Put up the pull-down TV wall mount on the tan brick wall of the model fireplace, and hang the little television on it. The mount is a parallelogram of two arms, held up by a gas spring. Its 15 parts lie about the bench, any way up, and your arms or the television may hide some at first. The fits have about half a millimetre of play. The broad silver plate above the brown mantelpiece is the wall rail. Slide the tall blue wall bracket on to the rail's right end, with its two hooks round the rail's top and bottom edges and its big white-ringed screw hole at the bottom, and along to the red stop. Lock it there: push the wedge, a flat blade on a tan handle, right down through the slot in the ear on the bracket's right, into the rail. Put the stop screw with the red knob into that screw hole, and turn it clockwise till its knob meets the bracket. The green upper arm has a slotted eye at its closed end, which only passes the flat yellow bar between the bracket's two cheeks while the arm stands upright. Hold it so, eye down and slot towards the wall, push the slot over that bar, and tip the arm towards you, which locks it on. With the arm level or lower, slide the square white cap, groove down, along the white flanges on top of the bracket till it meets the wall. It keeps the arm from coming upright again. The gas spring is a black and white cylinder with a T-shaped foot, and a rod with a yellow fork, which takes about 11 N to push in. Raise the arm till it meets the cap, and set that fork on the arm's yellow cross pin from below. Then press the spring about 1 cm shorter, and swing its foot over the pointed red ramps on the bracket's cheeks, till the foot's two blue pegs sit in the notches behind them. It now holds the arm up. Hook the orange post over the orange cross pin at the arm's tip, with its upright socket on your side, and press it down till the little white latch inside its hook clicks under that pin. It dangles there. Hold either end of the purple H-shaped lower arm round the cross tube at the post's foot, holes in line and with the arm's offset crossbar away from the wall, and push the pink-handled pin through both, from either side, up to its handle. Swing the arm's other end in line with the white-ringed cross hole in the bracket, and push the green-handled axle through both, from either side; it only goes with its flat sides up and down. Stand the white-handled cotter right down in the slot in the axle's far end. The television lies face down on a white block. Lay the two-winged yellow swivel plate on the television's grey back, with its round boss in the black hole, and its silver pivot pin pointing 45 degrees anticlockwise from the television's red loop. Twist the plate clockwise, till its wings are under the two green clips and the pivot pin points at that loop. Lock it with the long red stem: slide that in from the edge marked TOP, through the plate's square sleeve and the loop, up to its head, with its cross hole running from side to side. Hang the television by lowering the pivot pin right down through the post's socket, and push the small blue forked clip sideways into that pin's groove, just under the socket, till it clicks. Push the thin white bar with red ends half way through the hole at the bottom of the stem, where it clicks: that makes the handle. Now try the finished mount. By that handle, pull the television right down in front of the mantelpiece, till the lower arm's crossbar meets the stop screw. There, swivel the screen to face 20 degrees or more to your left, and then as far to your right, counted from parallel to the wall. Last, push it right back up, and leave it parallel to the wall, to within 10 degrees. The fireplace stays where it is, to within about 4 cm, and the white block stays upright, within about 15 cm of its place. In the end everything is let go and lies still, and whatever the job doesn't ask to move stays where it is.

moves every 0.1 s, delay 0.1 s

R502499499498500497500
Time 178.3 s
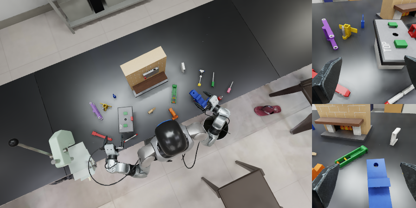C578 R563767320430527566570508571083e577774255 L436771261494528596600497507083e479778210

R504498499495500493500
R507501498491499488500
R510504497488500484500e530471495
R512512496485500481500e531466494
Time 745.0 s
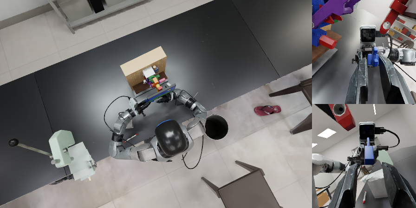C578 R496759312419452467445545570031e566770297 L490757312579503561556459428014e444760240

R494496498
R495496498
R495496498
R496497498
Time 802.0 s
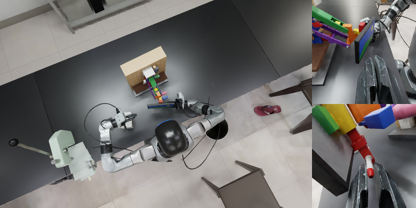C578 R512782310400500500500550587008e587754291 L471748289588523541543499410000e441739224

hold
hold
hold
hold
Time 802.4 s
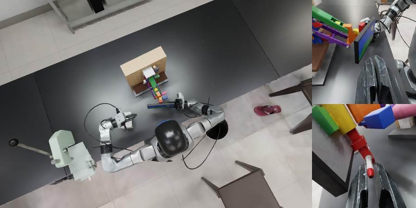C578 R512782310400500500500550586008e587754291 L471748289588523541543499410000e441739224

hold
R501501500500498500500
R501501501500495500500
R502501502500489500500
R503501503500485499500
R504501504500483499500
R504501504500483499500
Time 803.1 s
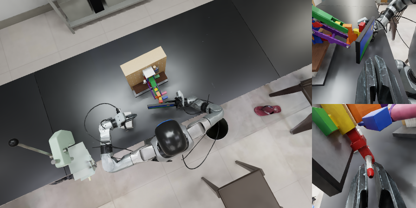C578 R513782311401500485487550585008e584754294 L471748289588523541543499410000e441739224

R504501504500485499500
R504501504500487499500
R503501503500489499500
R503501503500490499500
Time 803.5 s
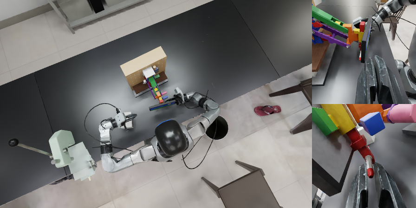C578 R513782313405499469473551582008e580755298 L471748289588523541543499410000e441739224

R503501505501493499500
R503501507501496499500
R502500508501498500514
R501499508
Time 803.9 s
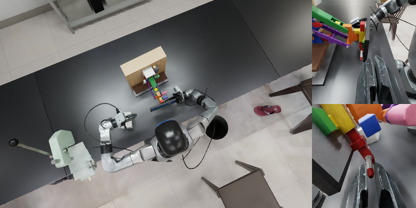C578 R513783314407499464469551580010e578756300 L471748289588523541543499410000e441739224

R501499507501499500496
R501497504500498500494
R500497506
R499498507
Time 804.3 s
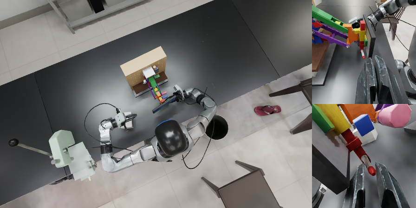C578 R514783316407500464469551580013e576756301 L471748289588523541543499410000e441739224

R499498505
R499498506
R499497506
R498497508
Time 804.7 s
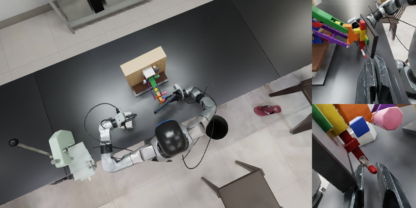C578 R514783317407500463469552579014e575756302 L471748289588523541543499410000e441739224

R498497506
R497497507502500501504
R496496508
R497496509
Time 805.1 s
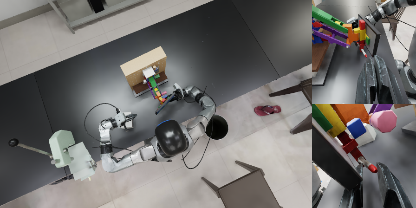C578 R513784318407500463469552579017e574757303 L471748289588523541543499410000e441739224

R498496505
R499497504
R499497503
R499497503
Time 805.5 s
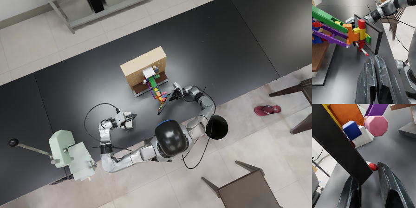C578 R513784319407500464469552580019e573757303 L471748289588523541543499410000e441739224

R499496502
R499496502
R499496502
R499496502
R499497502
R499497502
R499497502
R499496502
R499496502
R499497502
R499497502
R499497502
R499497502
R499497502
R499497502
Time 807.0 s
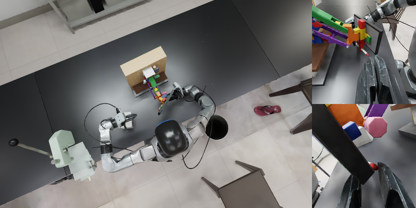C578 R513783320407500463469551580019e573757303 L471748289588523541543499410000e441739224

R500498501
R500498501
R500498501
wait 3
R501498498
R502498495
R503498492
